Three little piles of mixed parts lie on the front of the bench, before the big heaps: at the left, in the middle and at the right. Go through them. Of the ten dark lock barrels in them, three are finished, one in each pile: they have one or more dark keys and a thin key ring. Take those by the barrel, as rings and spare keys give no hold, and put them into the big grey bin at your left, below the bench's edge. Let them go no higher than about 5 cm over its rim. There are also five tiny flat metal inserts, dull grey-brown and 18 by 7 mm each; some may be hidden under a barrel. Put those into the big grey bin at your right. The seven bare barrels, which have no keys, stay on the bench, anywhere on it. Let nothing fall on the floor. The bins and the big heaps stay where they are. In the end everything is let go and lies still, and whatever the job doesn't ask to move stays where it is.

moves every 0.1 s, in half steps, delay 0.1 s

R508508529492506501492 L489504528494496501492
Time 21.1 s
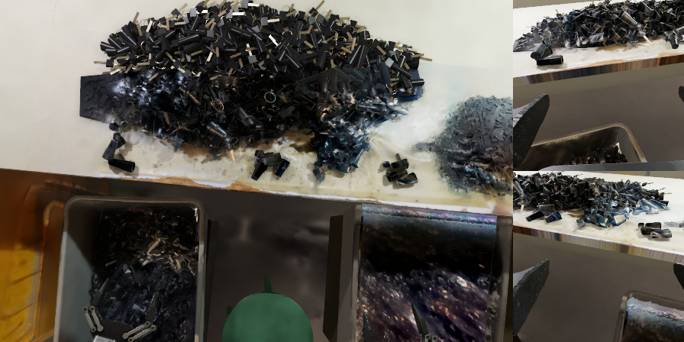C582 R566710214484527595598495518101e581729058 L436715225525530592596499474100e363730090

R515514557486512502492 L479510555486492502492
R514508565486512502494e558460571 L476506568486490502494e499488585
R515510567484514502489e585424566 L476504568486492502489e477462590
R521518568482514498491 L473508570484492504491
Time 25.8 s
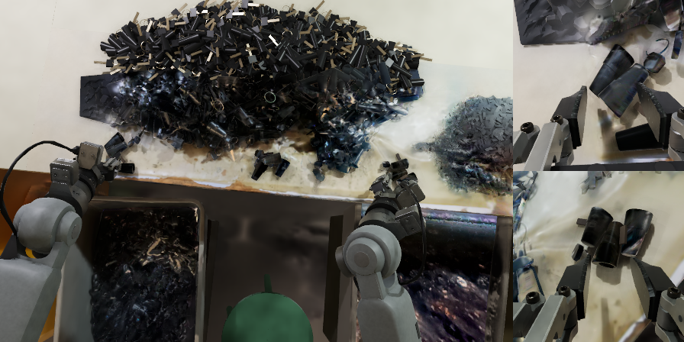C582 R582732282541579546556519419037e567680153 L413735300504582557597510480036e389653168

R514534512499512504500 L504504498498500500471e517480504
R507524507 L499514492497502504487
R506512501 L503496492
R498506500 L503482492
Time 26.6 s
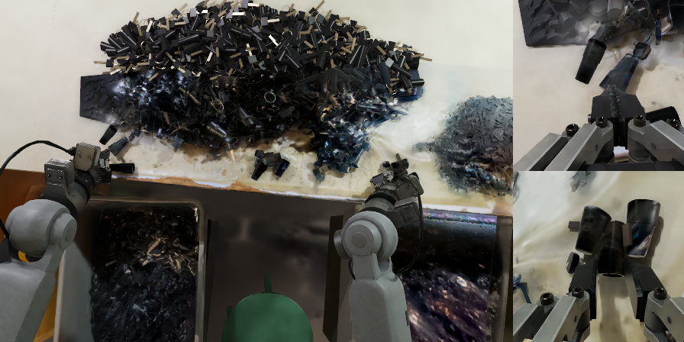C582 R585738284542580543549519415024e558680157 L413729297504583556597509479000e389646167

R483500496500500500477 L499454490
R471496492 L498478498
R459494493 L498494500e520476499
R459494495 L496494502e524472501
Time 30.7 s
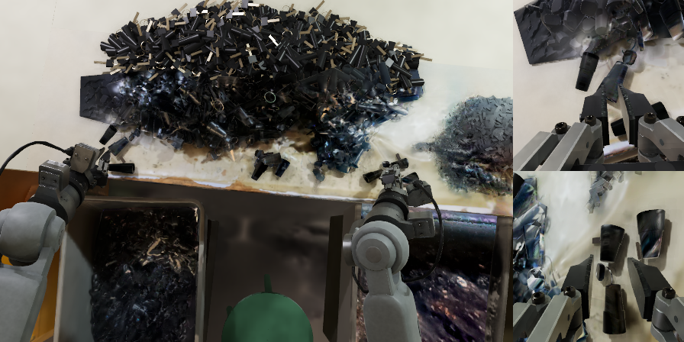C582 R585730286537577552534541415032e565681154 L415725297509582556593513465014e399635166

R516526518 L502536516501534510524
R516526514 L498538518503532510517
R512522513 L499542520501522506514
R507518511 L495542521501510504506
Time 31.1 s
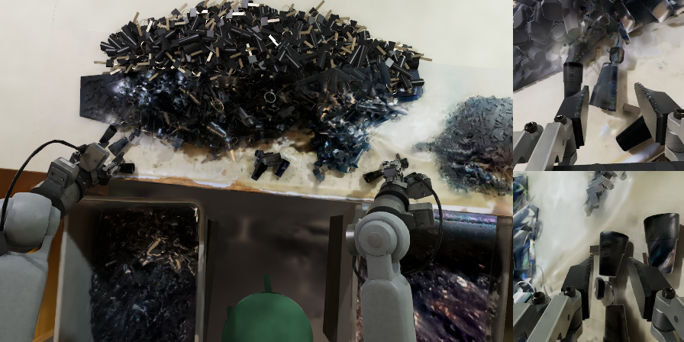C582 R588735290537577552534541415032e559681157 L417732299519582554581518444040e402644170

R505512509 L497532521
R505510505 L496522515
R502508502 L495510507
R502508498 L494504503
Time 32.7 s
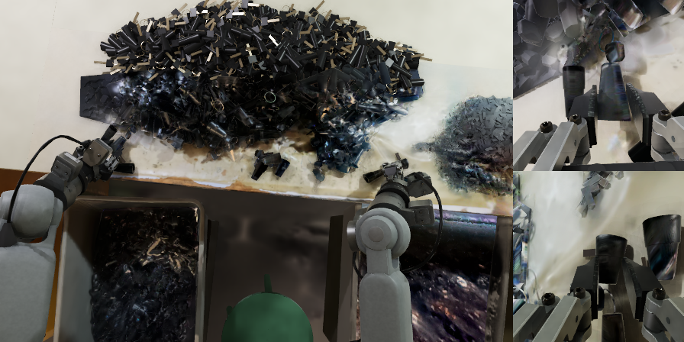C582 R589737290538578550533539414023e556680158 L417735302519582554579520442024e404651172

R486430500 L496450482
R483426494 L493446479
R486446502 L496466484
R491468509 L499490494e485490494
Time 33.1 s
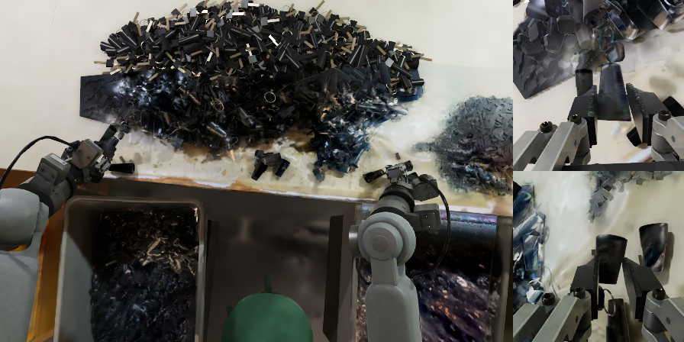C582 R587727287538578550533539414023e561678157 L416725299519582554579520442024e401642169

R497484506 L499506496e490502497
R497486506 L506504497
R497486506 L504500499
R501488504
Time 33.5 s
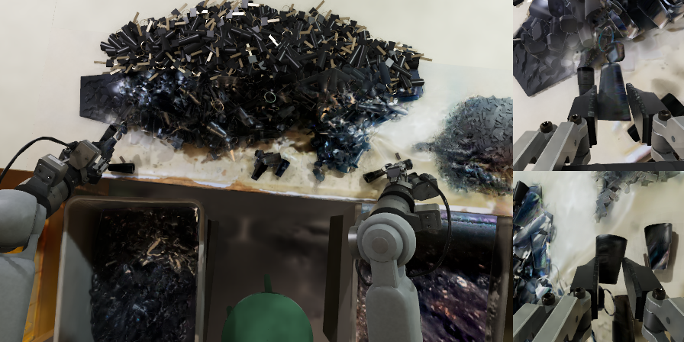C582 R587726288537578551534540415023e561678156 L415725299519582553579520442024e400641169

R501490504
R502494502
hold
hold
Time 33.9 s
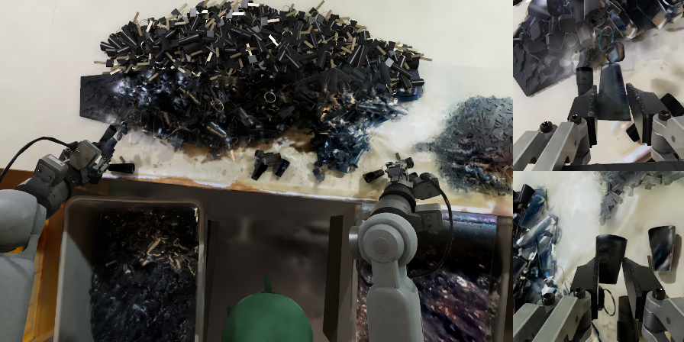C582 R587724288537577552534541415023e561677156 L416725299519582553579520442024e399639168

hold
L502500469500494500490
L502498439498488500490
L510500424496490497490
L514504422496490497490
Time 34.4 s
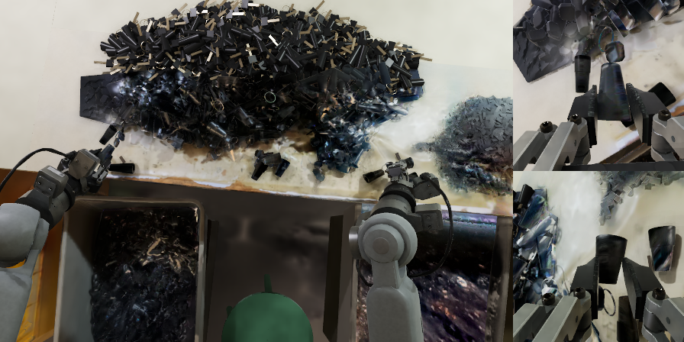C582 R587724288537577552534541415023e561677156 L415724293515582555582521446024e396632164

L510508418496490497490
L512506422496490499490
L511514426498488498490
L510522424498488498490
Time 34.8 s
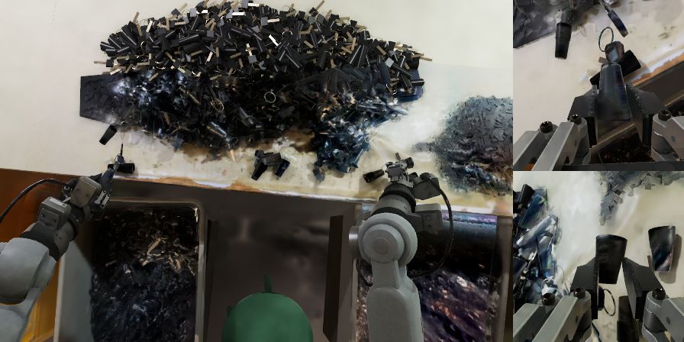C582 R587724288537577552534541415023e561677156 L416724279511583555587519454024e389622156

L506528425496488497490
L507538432496488497490
L504548439496486499490
L504554441496488499490
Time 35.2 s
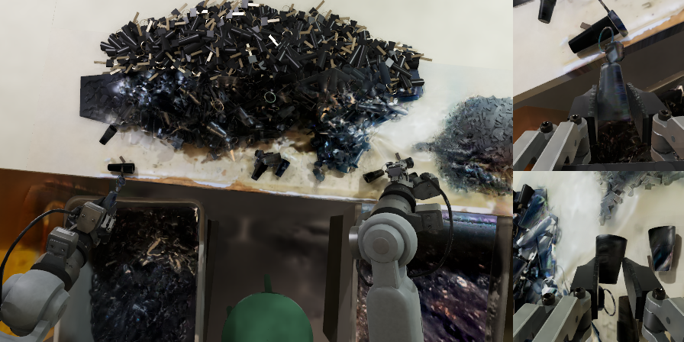C582 R587724288537577552534541415023e561677156 L417730266507583555591518462024e384618151

L505558447496488499490e478518499
L502564451496486499490e478528505
L508566455496488497490
R470500490500494500490 L509566461496490499490
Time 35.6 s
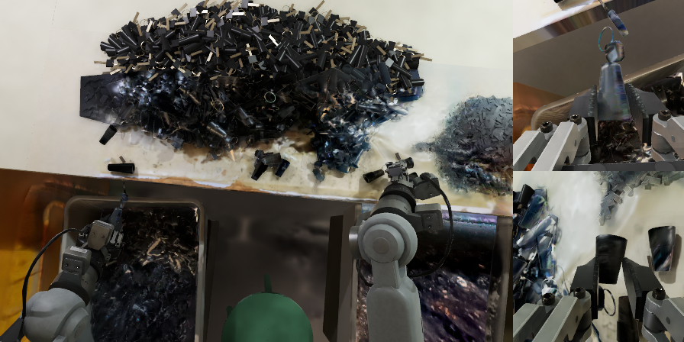C582 R587724288537577552534541415023e562677156 L417740258502584554594517471024e381621152

R443500481500488498490 L506568465498488498490
R423504480500484498490 L506572465498488498490
R419504478500484500490 L505572463496488499490e492544519
R423502478500484500490 L506572465496490499490e490546519
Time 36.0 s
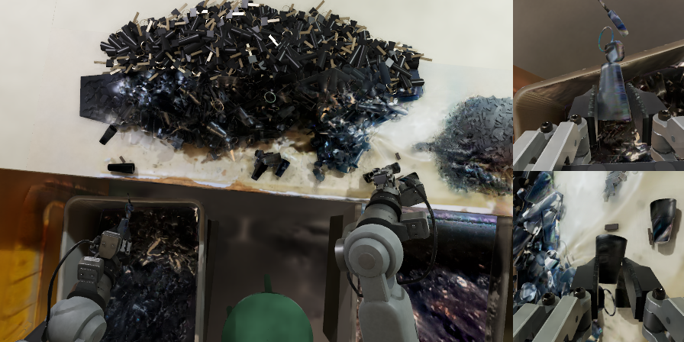C582 R577724285534577554540540418023e567681153 L417753252498584554597516480024e382627155

R426502477502484498490 L506570467496488497490
R423502478502484498490 L504570465496488499490
R424504475500484498490 L506568467498492500490
R424502475500484498490 L506568465496492499490
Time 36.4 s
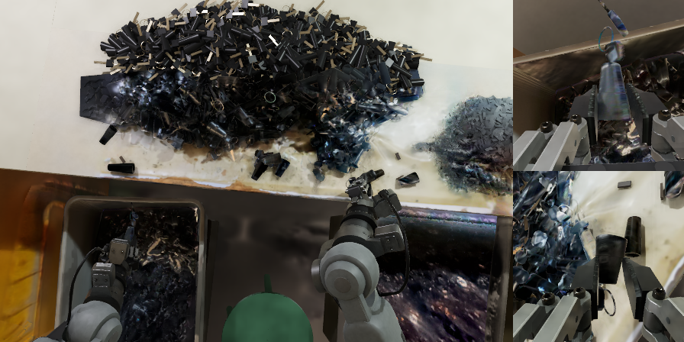C582 R562724280530576558548541422023e570684150 L417765247494585553598515488024e381635159

R426504475500486498490 L503564463496494499490e491546511
R426506475500486498490 L504556467498496500490e489546509
R426504475500484498490 L504554467
R428504475500484498490 L504552467
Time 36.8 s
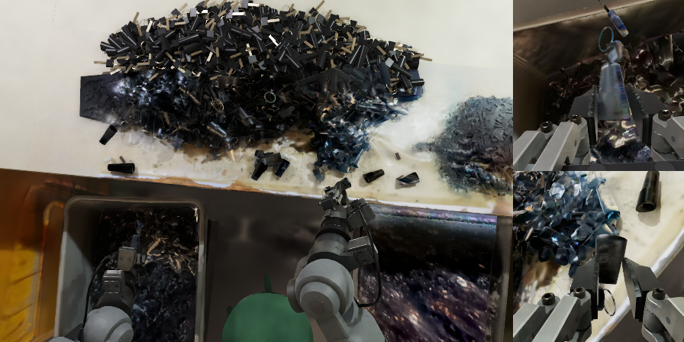C582 R548724276525576561556540428023e571686149 L418777241492585552599514491024e381643162

R428504475500486500490 L502548467
R428504475500486500490 L502548466
R424504474500484498490 L501530476498498500514
R422504474500484498490 L498514488498498500513
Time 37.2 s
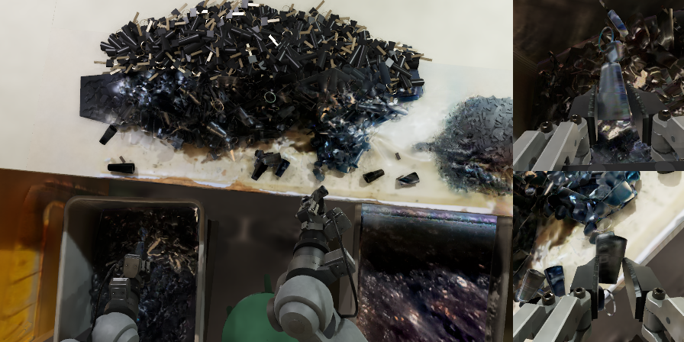C582 R535723271519575563563540433023e571687149 L418785237492585552599514492025e382648164

R422504474500484498490 L499504496500500500511
R424504475500486498490 L502476512500496498500
R424506475502486498490 L503452526498492498500
R424508475502484498490e495490507 L503432540500488498500
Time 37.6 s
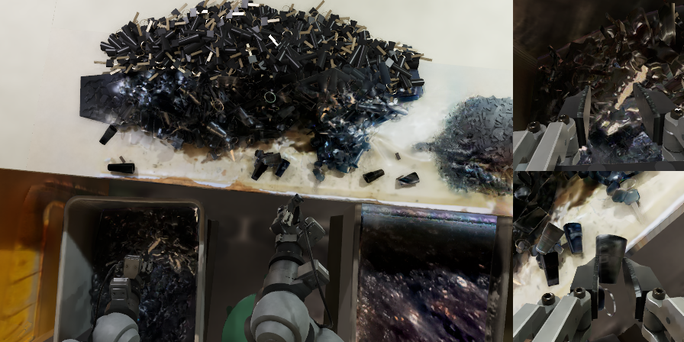C582 R520723267514574565570539440023e570688150 L418784237492586550599513494036e382648163

R451508482500490500490e501482506 L502454528502492498500e485490490
R456504486500490498490 L503454524502494498500e482494488
R445506481500488498490 L499448520498490498500
R426512475500484498490 L504430534500490498500
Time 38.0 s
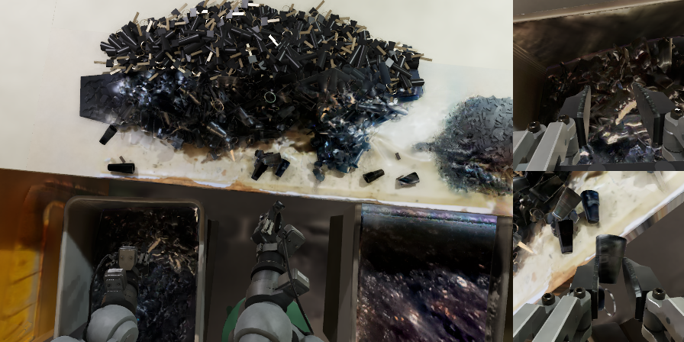C582 R510725263510574566574539446023e569686150 L419773242489586549599512500036e380644161

R449512482500488500490 L503452526500494498500
R454518484500488498490 L503454522500492498500e483500490
R445522479500488498490e491494507 L501446520500490498500e478504489
R428528473500484498490e485496510 L504430530501490496500
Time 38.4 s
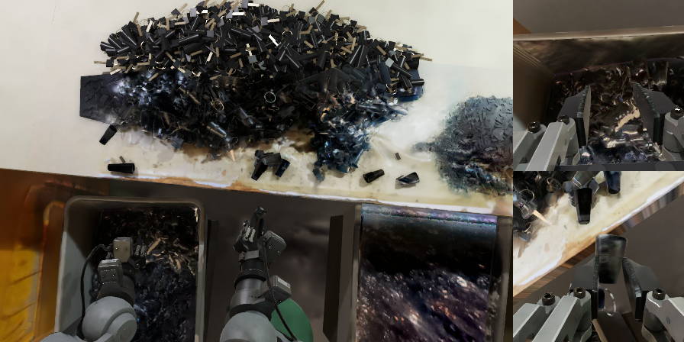C582 R499727260505574567579538452023e567687151 L419762247487587548599512506036e378641160

R454516484500488498490 L502454518500494498500
R456520486500490498490 L501452520500492500494e489504493
R447530481500488498490 L501446520498490498494e487510496
R432540474500484498490 L506432529499488494495
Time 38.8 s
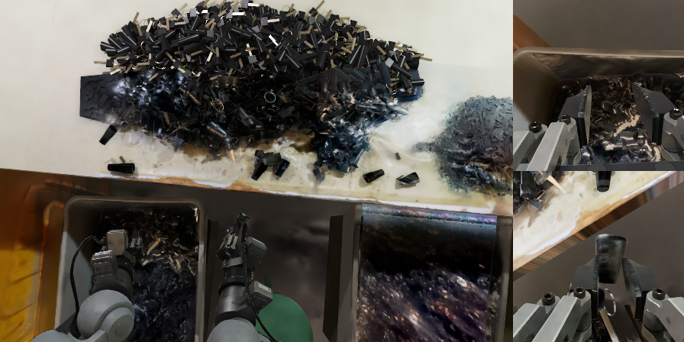C582 R489730256500574568583538459023e565687153 L419752252485587547599511512033e377640158

R458526483500490500490 L501454520500492498500
R459530483500490500490 L501454526502494500500e496512501
R451538482500486498490e489504506 L502450528498490498500e497520504
R438550474498484498490e483508506 L503438538499488496500
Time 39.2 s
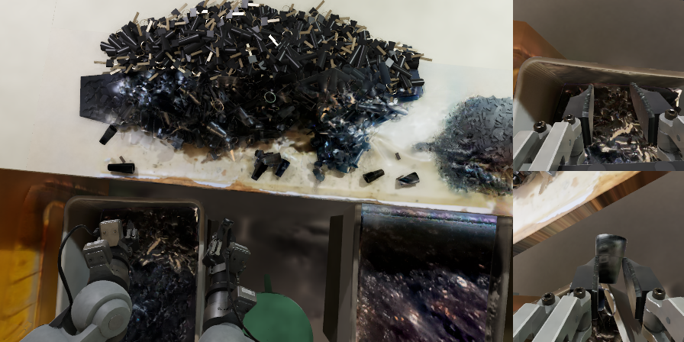C582 R480736253495573568586537466023e562690153 L419741256483587546598510518030e376640158

R461530483500490498490 L504458528502492498500
R466532486500492498490 L504464532500492498495e509522511
R458544483500488498490 L502462544498488498495e517532520
R447556477498486498490 L505454558499486494500
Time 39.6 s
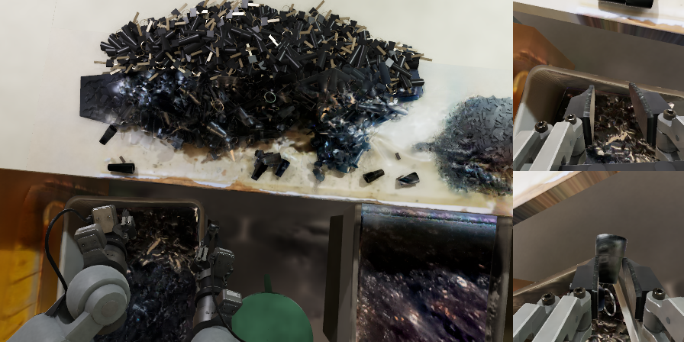C582 R471743250491573568589536473023e559691154 L419732263480588544596509525028e378642160

R468540484498492498490 L505472536499492496500
R466538486500490498490 L497486543500492498500
R456546484500488498490 L499496557498490498500e544546531
R448560474498486498490 L503494570500488498500e559558537
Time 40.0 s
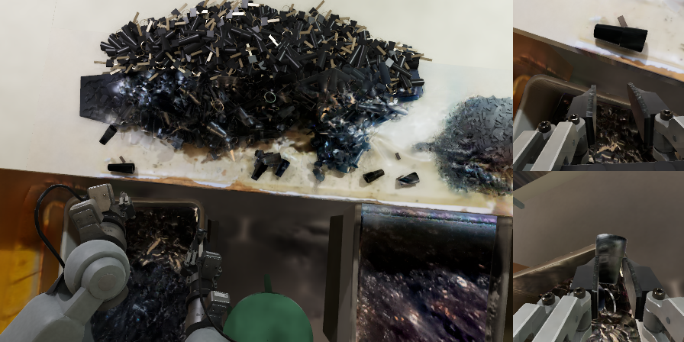C582 R463750248486573567591536480023e556695154 L420726273479588543595507531026e386645165

R449558476500486498490 L503506568499486496500
R451558480500486498490 L501510568498486496500
R449558478498486498490e473534493 L497510569498488498500
R451560478500486498490e471536492 L491506541500490498500e559538517
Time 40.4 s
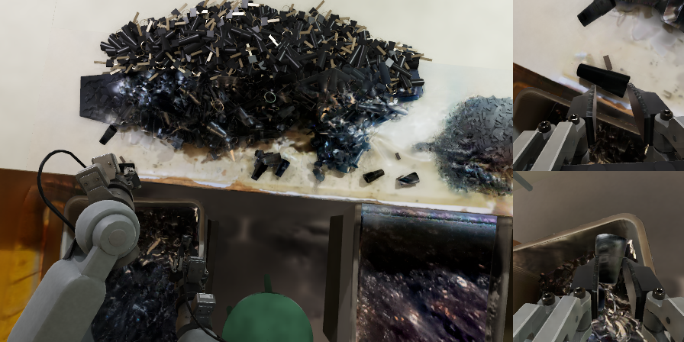C582 R453761244480573566593535490023e551699154 L422726287478589540593506537026e400654171

R451560478500488498490 L487504512500494500500e511530505
R453560478498488498490 L496506499
R457558481498492498490 L500504498
R466554484500496498490
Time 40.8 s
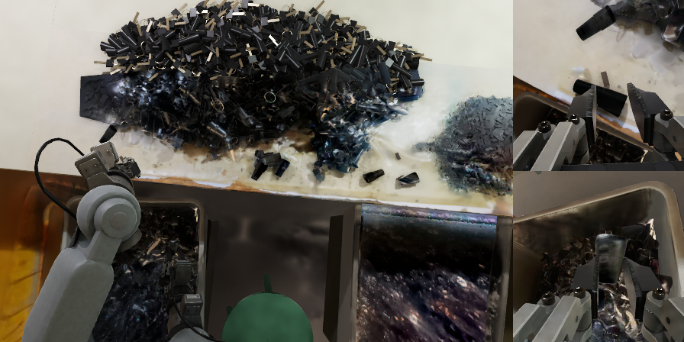C582 R443771240475573564594534498023e546705153 L421726291477589540591506540026e407658173

R470548486500496498490 L500504498
R481534490
R485528494e485524490
R485524494e486524488
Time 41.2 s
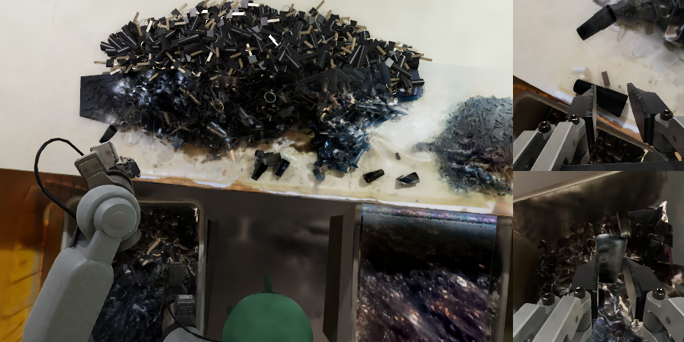C582 R438779238475573564594533500023e541708152 L421727291477589539591506540026e407658173

R485526490
R487520494
R489516493 Le494510499
R489518493 Le494510499
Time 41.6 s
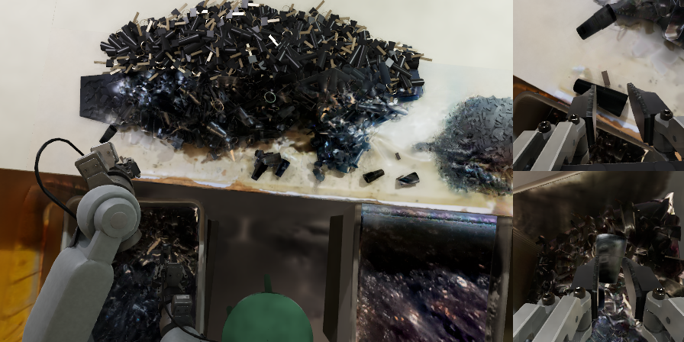C582 R436783237475573564594533499023e538711151 L421727291476589539591506540026e407659173

R489516493 L504502499
R489516493
R491512495
R494508497498498500514
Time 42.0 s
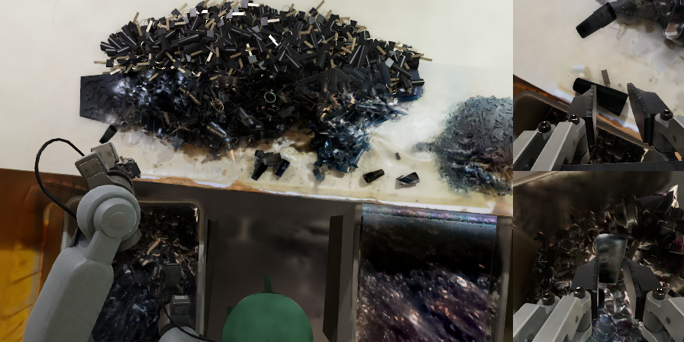C582 R435785237475573563594533499023e537712150 L421727291477589539591506540026e407660173

R496504497498498500513
R498502498500500500511
hold
hold
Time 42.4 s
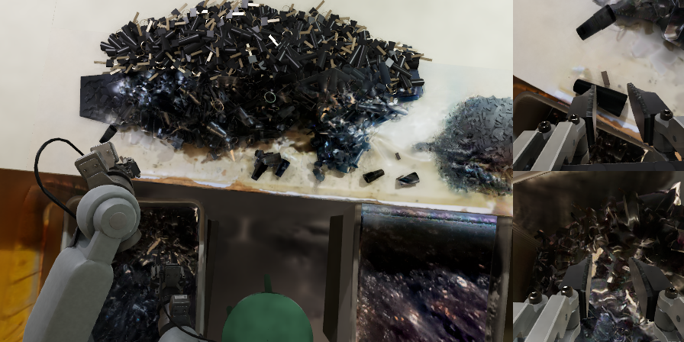C582 R435785237474573563594533500035e536713150 L421726291477589539591506540026e407660173

R498504496
R498504498
R500502498
hold
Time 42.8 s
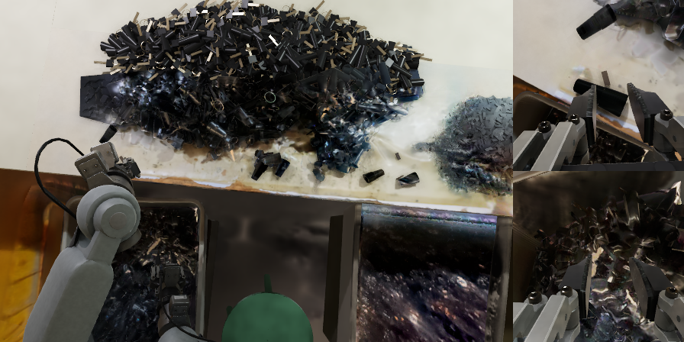C582 R434786236475573563594533500035e537712150 L421727291477589539591506540026e407660173

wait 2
R515476506500500498500 L493514511
R528450515501498496500 L485528522
R536428526503498496500 L479538525
R520450518 L482524514
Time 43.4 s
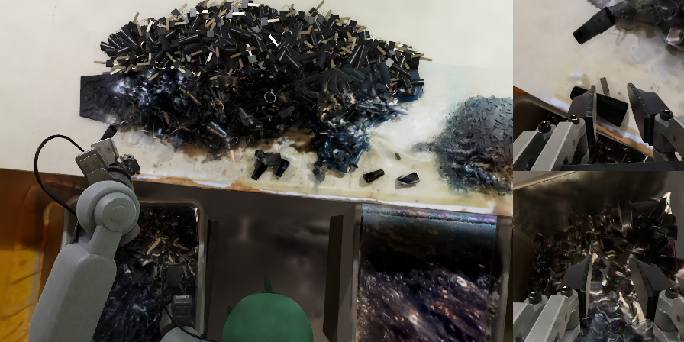C582 R438780238476574563595531500035e539710151 L420730294478589540592505539026e410661174

R520452516502498498500 L487518506500498500495
R530448516501498494500 L493520507502500500495
R540430529503500494500e529478504 L495530507
R522452517e518490500 L498520502
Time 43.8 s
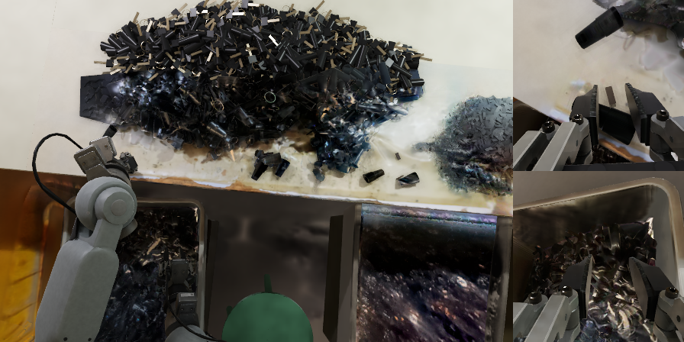C582 R444771241478574563596527501035e544705153 L417735296477589540591505540022e413664174

R522456517502500498505 L498512500
R535450518501498496505 L500508502
R542432529503498496500 L498510500
R527454519 L500506500
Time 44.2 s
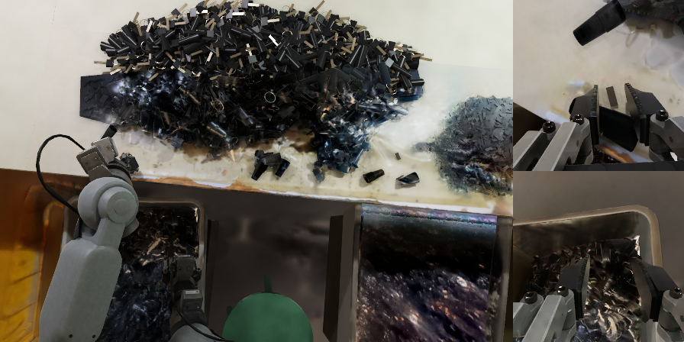C582 R450762244480575563597524502039e549701154 L417737296477589540591505540022e414665174

R522454517503500496500 L502506502
R533448518501498494500 L500510502
R542432527503500496500 L500512500
R529452520e518486500 L500508500
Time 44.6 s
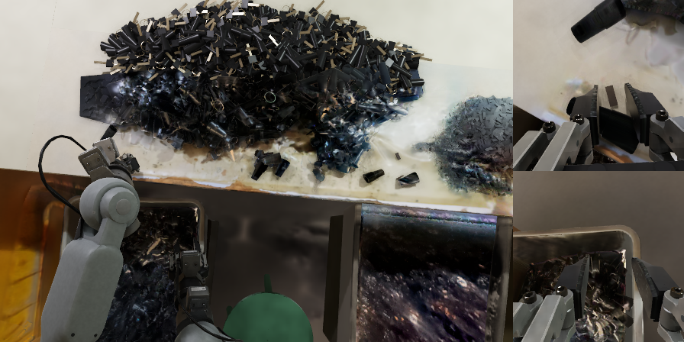C582 R456752247482575564598521503039e553696155 L417739296477589540591505540022e414666174

R526458517501498496506
R535452518501498494506
R546434528503500494505
R527454519
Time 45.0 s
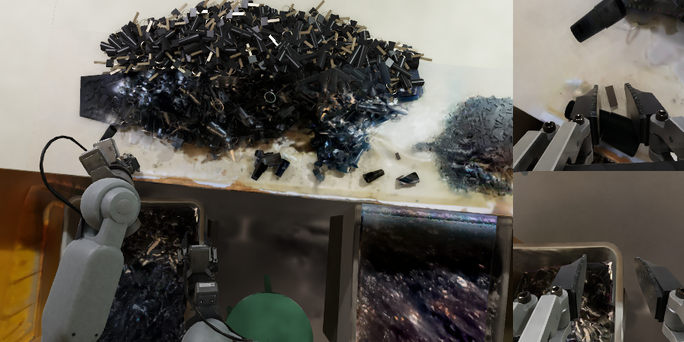C582 R463744251484575564598517504044e556692155 L417739296477589540591505540022e414666174

R531460522504500498500 L500502500498500500479
R541458523501498496500 L500502500498500500479
R552444532503500494500 L500500500500500500488
R533458524 L500500500500500500495
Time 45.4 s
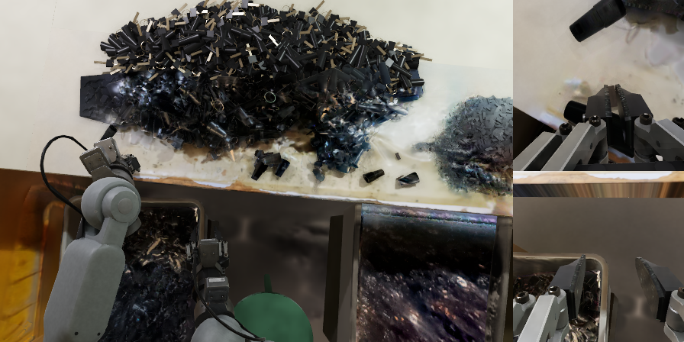C582 R470736255486575565599514505046e560687155 L417740296477589540591506540006e416666174

R537468523501500496500 L500500500500500500495
R550468528501498494500 L500500500500500500495
R561458538503500494500
R559468539503500494505 L502490500
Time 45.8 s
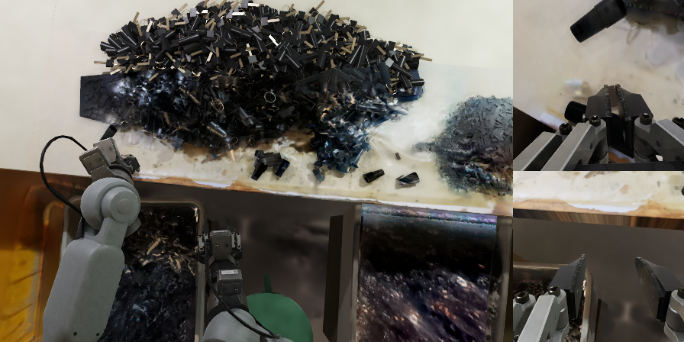C582 R478729259488574566599510507046e564682154 L417740296477589540591506540006e415666174

R564476540503500494505 L502480500
R567480538501500494500 L500472502
R567488538501500494500e521464493 L500464502
R566494540503500494500e520462495 L504462499
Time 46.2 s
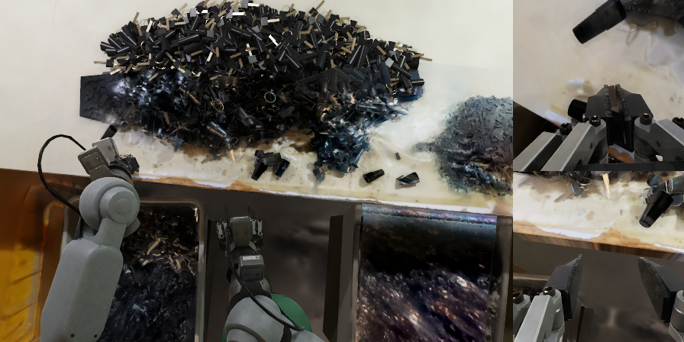C582 R489725266490574566600505508050e568678153 L417737295477589539591506540006e414665174

R565500538503502494500 L506464499
R544500525 L506474501
R533498520499500496500 L504478498
R531498520e504464499 L505476495
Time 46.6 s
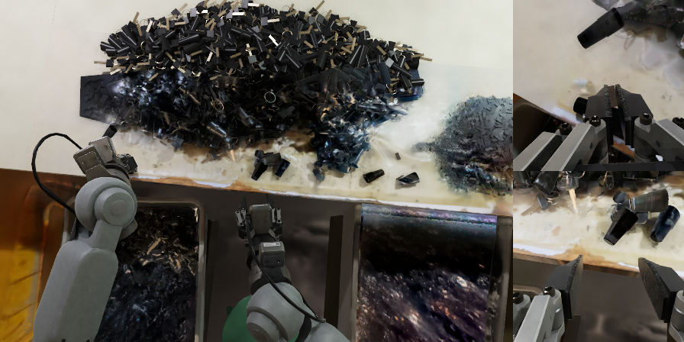C582 R499725272493574567600502508050e570673152 L417732294477589539591506540006e412662174

R535496522e506460499 L506474497
R535494518503502496500 L508478497
R526496513 L504482498
R517498510 L504482499
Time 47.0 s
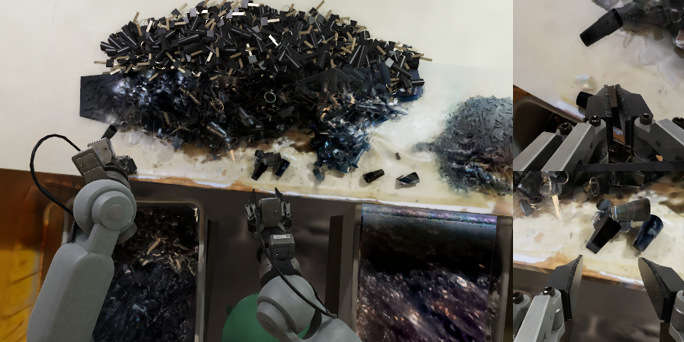C582 R504725275494573568600500509050e571668152 L418729293477589539591506540006e410661174

R520498512500500498500e500468500 L504484499
R520498512e498462502 L504484499
R520492514 L502484500
R511496509 L502484502
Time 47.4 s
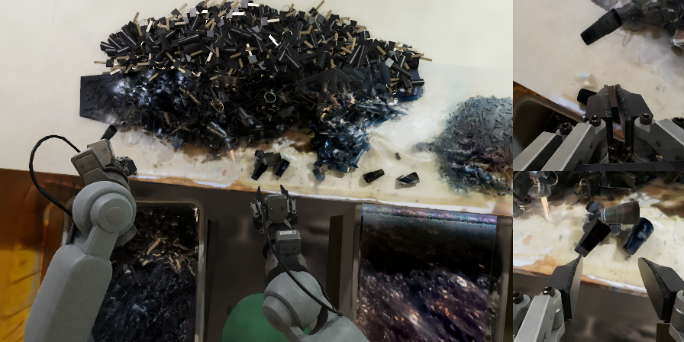C582 R507726277494573568600499509050e571664152 L419728292477589539591506540006e408660174

R507496505 L500488502
R502496502e498486500 L500492502
R502496502e498486500 L500492502
R500494502 L501492504
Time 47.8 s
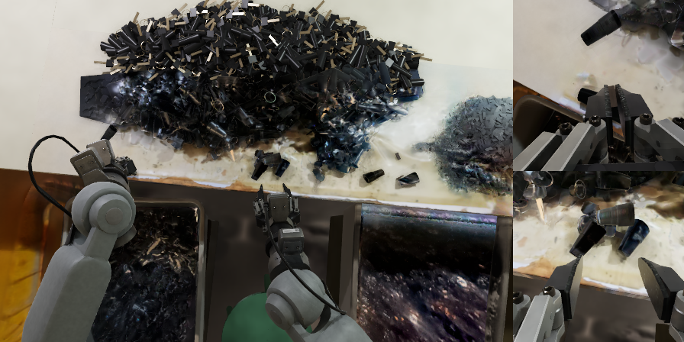C582 R508726278495574568600499509050e571663152 L419727292477589539592506540006e408659173

R498496502 L501492504
R498496502 L500494502
R498496502
hold
